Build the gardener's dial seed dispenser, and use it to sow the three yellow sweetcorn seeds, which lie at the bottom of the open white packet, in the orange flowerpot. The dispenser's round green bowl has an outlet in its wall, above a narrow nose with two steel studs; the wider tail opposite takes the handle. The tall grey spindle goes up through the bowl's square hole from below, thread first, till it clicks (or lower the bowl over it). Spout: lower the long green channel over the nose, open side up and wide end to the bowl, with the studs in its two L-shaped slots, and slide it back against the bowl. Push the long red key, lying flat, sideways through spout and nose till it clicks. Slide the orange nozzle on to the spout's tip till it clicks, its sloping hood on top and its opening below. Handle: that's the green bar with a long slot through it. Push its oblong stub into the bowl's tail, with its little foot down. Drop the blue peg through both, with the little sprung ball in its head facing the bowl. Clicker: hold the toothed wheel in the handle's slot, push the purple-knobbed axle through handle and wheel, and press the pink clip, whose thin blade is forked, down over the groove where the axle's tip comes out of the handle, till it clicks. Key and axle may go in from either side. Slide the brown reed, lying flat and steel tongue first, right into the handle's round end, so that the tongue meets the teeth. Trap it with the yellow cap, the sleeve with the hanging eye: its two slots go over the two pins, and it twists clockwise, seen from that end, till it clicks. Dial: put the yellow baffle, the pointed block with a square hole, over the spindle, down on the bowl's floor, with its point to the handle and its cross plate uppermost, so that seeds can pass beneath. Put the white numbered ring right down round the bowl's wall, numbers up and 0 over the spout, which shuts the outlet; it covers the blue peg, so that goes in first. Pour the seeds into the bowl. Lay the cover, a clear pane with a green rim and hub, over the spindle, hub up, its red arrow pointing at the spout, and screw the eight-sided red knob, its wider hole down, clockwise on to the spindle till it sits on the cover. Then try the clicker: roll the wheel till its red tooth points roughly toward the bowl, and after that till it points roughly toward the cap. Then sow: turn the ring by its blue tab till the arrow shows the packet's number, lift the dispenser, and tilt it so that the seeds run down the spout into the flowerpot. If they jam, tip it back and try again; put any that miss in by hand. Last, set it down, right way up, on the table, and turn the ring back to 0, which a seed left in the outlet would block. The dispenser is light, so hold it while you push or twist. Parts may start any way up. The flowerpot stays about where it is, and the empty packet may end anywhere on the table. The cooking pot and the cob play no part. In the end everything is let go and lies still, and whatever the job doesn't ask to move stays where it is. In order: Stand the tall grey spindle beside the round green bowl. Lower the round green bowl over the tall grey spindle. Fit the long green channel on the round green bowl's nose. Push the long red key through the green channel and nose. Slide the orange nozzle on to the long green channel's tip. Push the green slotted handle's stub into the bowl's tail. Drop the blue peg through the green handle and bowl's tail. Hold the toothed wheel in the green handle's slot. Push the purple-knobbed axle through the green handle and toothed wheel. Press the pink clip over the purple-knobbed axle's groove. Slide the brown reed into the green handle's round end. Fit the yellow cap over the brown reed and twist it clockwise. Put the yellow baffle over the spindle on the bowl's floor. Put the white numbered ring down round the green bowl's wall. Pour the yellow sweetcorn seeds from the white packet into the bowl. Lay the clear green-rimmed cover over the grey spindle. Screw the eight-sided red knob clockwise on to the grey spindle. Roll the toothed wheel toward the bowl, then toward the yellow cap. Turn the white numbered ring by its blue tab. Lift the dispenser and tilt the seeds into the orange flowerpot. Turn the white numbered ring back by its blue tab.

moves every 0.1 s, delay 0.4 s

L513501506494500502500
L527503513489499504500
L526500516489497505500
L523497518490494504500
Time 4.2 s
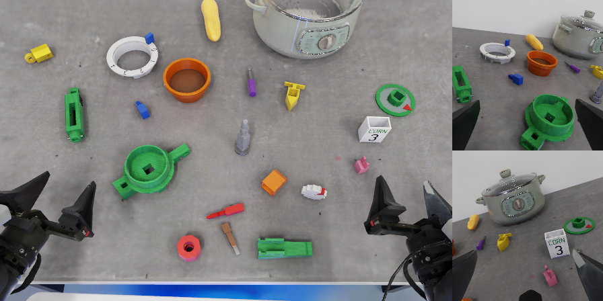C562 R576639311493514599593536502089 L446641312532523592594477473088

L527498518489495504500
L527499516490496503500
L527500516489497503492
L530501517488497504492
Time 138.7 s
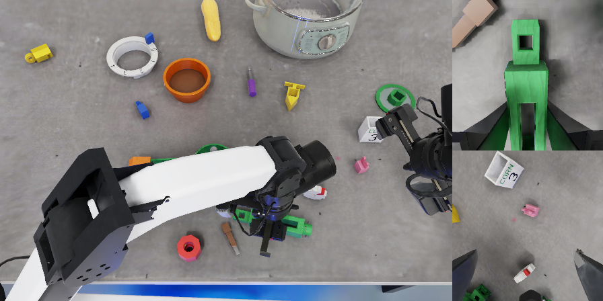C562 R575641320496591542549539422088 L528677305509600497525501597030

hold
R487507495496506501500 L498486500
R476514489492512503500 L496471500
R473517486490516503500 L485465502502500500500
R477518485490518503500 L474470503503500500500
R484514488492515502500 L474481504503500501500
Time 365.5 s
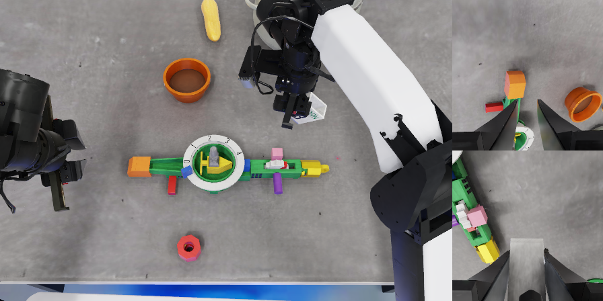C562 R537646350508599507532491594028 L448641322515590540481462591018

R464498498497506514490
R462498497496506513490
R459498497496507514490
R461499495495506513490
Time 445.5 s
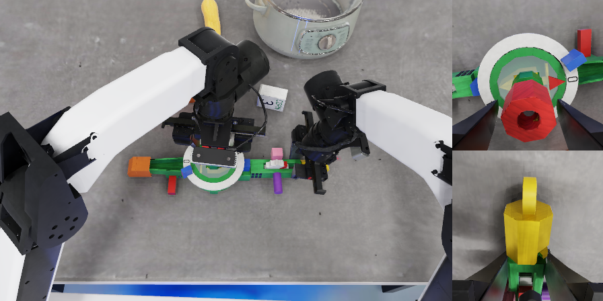C562 R539675331475597499500499400030 L500656330499600502400499507054

L500496498499436498500
L500496499499435498500
L500496499499435498500
L501496499500435498500
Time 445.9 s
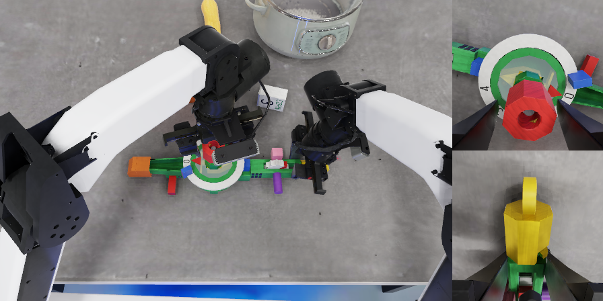C562 R539675331475597499500499400030 L500656330499600501408499460054

L502496499500435498500
L502496499500435498500
L502496499500435498500
L502495500500435498500
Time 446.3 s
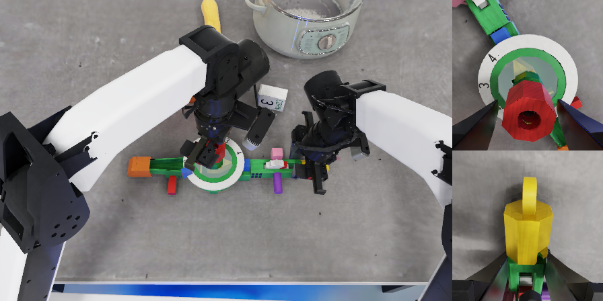C562 R539675331475597499500499400030 L501656329498600501463500407054

L502495500500436498500
L502495500500436498500
L501496501501435498500
L501496501501435498500
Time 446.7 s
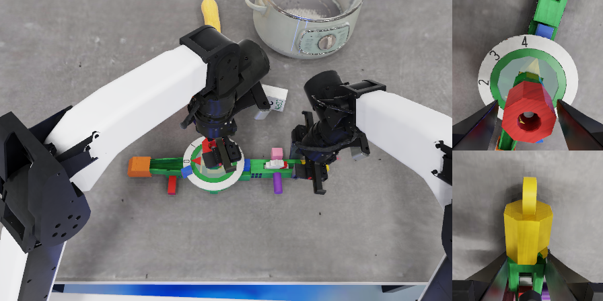C562 R539675331475597499500499400030 L502656330497600500540501408054

L501496501501435498500
L501495501501435498500
L501494502501435498500
L500494502501435498500
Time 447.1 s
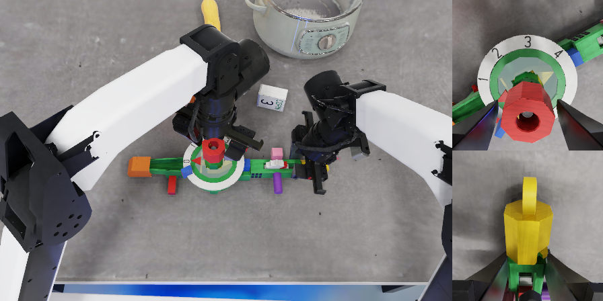C562 R539675331475597499500499400030 L502656330498600498593502463054

L500495502501435499500
L500495502501435499500
L500495501501435499500
L499495501501435499500
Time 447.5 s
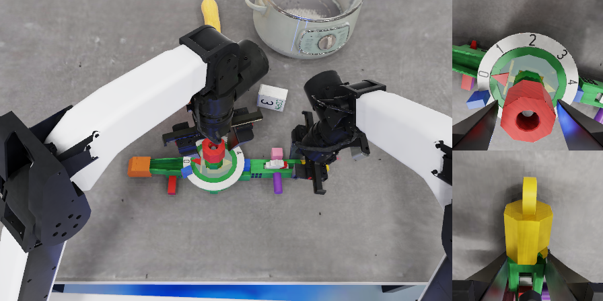C562 R539675331475597499500499400030 L502656331499600498592502539054

L499495501501435499500
L499495501501457499500
L499495500501480500500
L499495500501494500460
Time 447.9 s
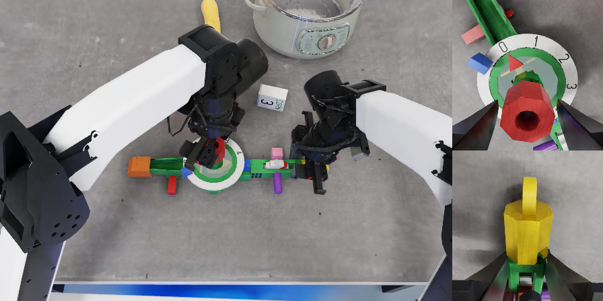C562 R539675331475597499500499400030 L501656332500600498537501593054

L499495500501498500460
L499495500501499500460
L499495500501499500460
L499495500501499500460
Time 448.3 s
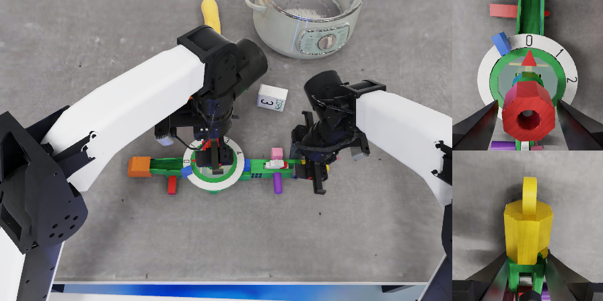C562 R539675331475597499500499400030 L501656332501600499493501600047

L499495500501499500460
L499495500
L499495500
L499496500
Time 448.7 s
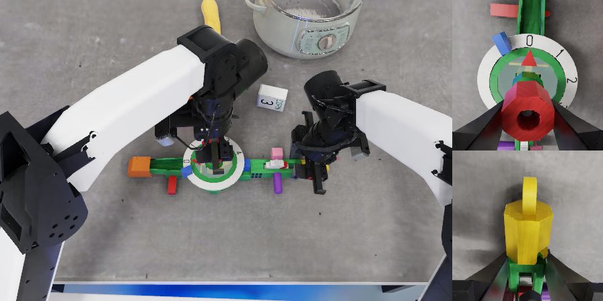C562 R539675331475597499500499400030 L501656332501600499492501600040

L499498500
hold
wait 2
L499499500500521501490
L500500500500542501490
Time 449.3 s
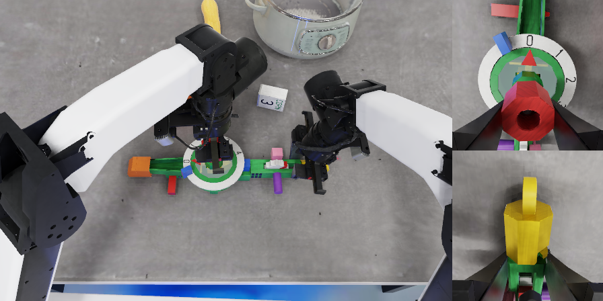C562 R539675331475597499500499400030 L500655332501600500491500600040

L500501500500555501490
L500503500500559501490
L500502500500560501490
L500502501500560501490
L500502501501560501490
L500502501501560500490
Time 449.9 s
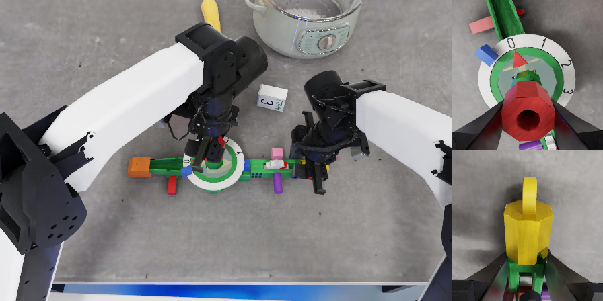C562 R539675331475597499500499400030 L501654332501600499538500593040

L500502502501560500490
L501502502501561500490
L501502502501561500490
L501502502501560500490
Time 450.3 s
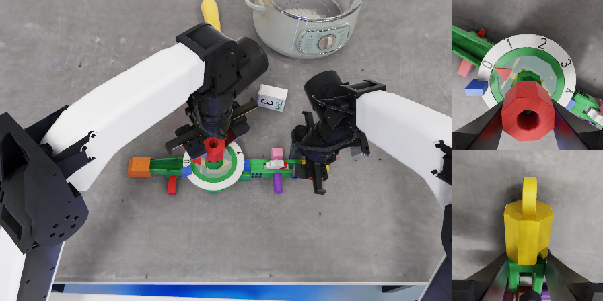C562 R539675331475597499500499400030 L502655331500600499590501544040

L501502502501560500490
L501502502501560500490
L502502501500561500490
L502502501500561500490
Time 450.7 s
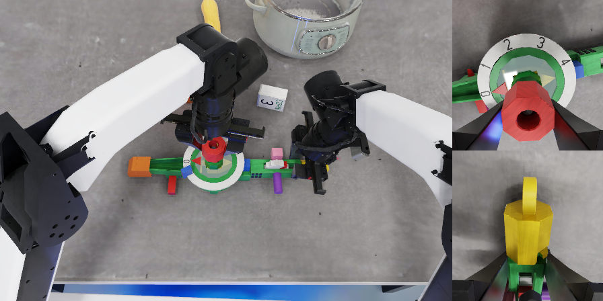C562 R539675331475597499500499400030 L502655330499600499596500472040

L503502501500560500490
L503502501500560499490
L504502501500560499490
L504503501500561499490
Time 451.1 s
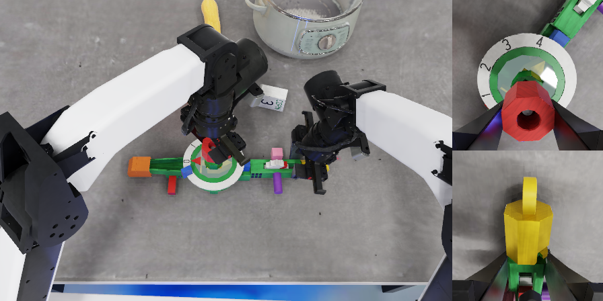C562 R539675331475597499500499400030 L502655329498600499553500415040

L503502500500561499490
L503502500500560499490
L503502500499560499490
L503503500499560500490
